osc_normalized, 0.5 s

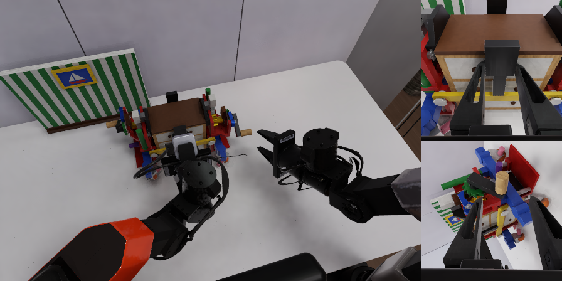R 359 -181 101, 84 33 -43, -46 1 -89, 45. L 403 4 128, 99 -1 -16, -1 -100 1, 28. Camera 58 25 663, 51 -13 -85, -26 -97 0

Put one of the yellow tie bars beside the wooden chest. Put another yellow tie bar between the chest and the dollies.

[0.000, 0.000, 0.000, 0.000, 0.000, 0.000, 0.03, 0.005, 0.002, 0.001, -0.004, -0.002, 0.002, 0.12]
